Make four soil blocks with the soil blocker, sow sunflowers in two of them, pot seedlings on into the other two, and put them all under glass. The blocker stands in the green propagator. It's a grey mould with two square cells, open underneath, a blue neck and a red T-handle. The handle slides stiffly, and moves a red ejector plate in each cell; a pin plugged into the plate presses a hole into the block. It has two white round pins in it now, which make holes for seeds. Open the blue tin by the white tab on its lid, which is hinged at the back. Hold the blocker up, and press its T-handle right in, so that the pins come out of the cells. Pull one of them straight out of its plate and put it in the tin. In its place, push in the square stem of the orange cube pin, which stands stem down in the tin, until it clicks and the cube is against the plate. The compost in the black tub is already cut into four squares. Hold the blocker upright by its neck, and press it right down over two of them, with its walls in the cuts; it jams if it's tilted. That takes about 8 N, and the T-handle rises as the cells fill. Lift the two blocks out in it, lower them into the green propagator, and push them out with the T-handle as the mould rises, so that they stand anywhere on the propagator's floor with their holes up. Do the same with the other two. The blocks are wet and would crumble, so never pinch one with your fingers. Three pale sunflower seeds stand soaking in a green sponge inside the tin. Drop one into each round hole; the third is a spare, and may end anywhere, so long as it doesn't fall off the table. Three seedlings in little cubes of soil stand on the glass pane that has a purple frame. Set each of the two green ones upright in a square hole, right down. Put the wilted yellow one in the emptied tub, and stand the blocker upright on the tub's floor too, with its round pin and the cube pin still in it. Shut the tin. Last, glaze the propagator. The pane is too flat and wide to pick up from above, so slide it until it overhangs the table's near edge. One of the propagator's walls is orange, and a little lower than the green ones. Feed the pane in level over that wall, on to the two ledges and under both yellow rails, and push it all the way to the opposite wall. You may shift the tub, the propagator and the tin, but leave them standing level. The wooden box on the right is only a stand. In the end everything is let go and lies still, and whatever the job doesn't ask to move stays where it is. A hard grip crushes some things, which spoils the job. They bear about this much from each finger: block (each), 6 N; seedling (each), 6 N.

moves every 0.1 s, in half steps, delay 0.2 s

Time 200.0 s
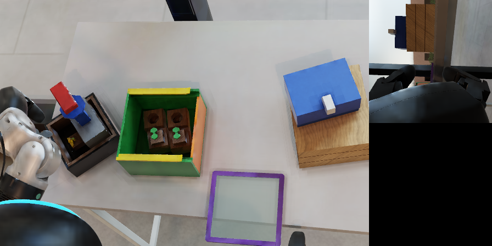C561 R495712298517496599502600504041e480672230 L394687346524596512448502585026e395662289

hold
hold
hold
hold
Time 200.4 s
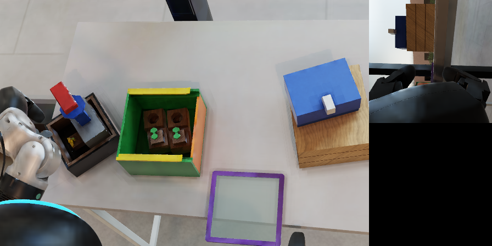C561 R495712298516496599502600504041e480672229 L394687346524596512448502585026e395662289

R500500500500500500490e504498497 Le500502498
R500500500500500500490e509498495 Le500502498
R485500506500502500494
R485500506e498498498 Le498500498
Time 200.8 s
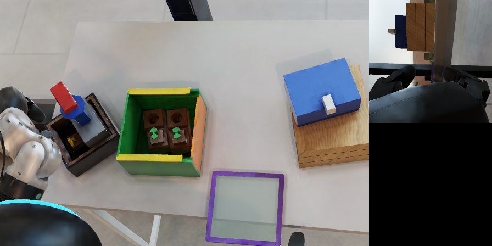C561 R495712298516496599501600504040e481672229 L395687346524596512448502585026e396662289

R488500504e503498495 Le498500498
R480500505
R484500504
R489498506e500500500 Le500502498
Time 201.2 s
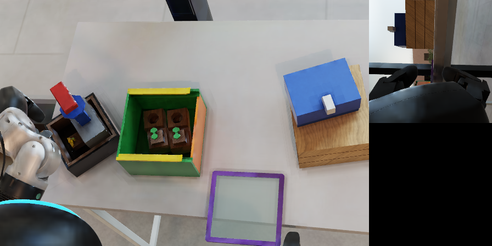C561 R493712298517496599501600504036e481671229 L394687346524596512448502585026e396662289

Re512498496 Le500502498
R484500504
R484500504e500500500 Le498500498
R490500503e506500497 Le498500498
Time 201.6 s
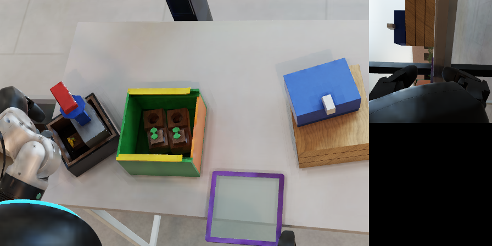C561 R491712299517496599502600504036e481671228 L395687346524596512448502585026e396662289

R488500504
R488500504e502500500 Le500502498
R484500504
R488500504
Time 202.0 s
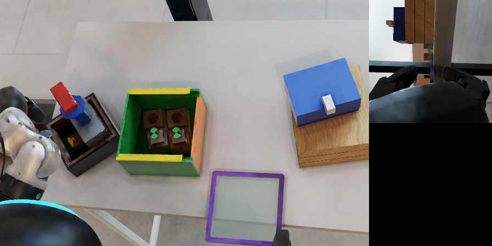C561 R489712299517496598501600504036e482671228 L394687346524596512448502585026e396662289

R494500503e500500500 Le498500498
R490500503
R490500503e504500499 Le498500498
R488498504
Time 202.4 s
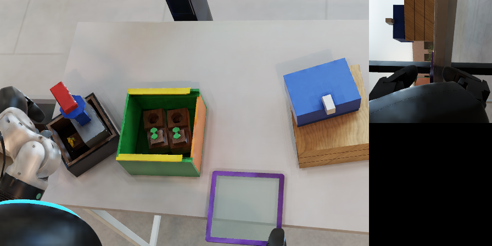C561 R488712300517496598501600504036e481671228 L395687346524596512448502585026e396662289

R490498503e504500499 Le498500498
R489498506
R490500503e502500500 Le500502498
R488500504
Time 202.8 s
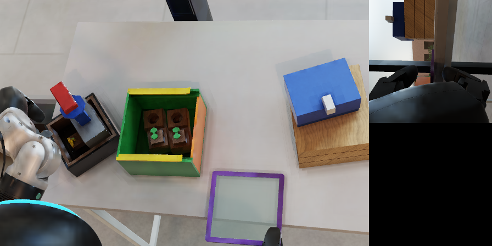C561 R486712300517496598501600504036e481671228 L395687346524596512448502585026e396662289

R490500503e502500502 Le500500498
R488500504
R490500503e502502502 Le498500498
R492500503
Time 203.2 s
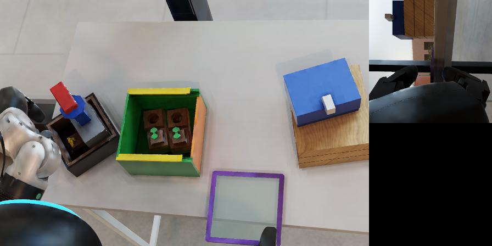C561 R485712301518496598501600504036e481671228 L395687346524596512448503585027e396662289

R494500503
R496500503
R496500503
hold
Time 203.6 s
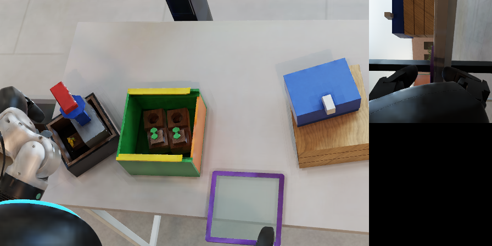C561 R484712301518496598501600504036e481671228 L394687346524596512448502585027e396662289

hold
hold
hold
R500500500500498500465
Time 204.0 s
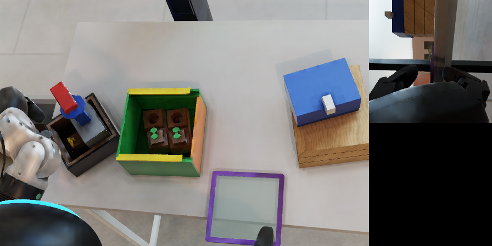C561 R484712301517496598501600504036e481671228 L394687346523597512448502585027e395662289

R500500500502498500465
R500500500502500500478
R500500500500500500494
hold
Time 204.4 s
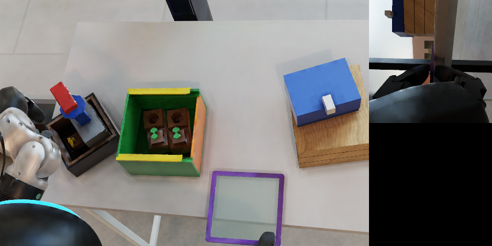C561 R484712301517496598501600504005e482671228 L395687346524596512448502585027e395662289

hold
hold
hold
hold
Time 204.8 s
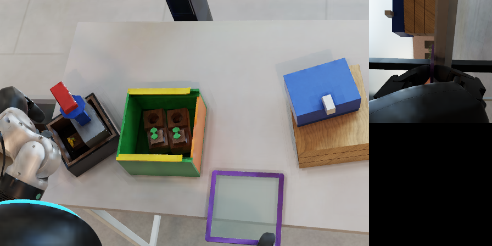C561 R483712301517496599501600504002e482671228 L395687346524596512448502585027e395662289

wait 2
R503476504512500498500
R503454508524500497500
R504436512534500497500
R502432514536500497500
R503434520534500497500
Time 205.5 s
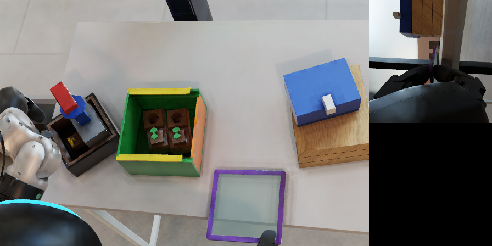C561 R484708302517488598503599511002e482670227 L395687346524596512448502585027e395662289

R501436524530500498500
R500442532520498499500
R499460524512498498500e493506511 Le500502498
R500464528508500499500e492510517
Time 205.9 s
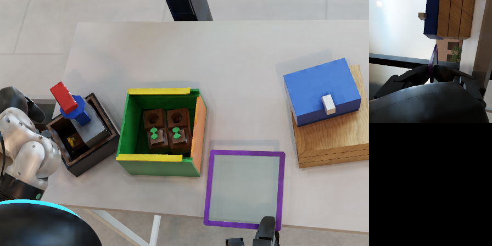C561 R485698305516471594505596528001e482670226 L395687346524596512448502585027e395662289

R500478518e501506510 Le500502498
R502486512e513504504 Le500502498
R497484523498500502500
R497484523e508510517 Le500500498
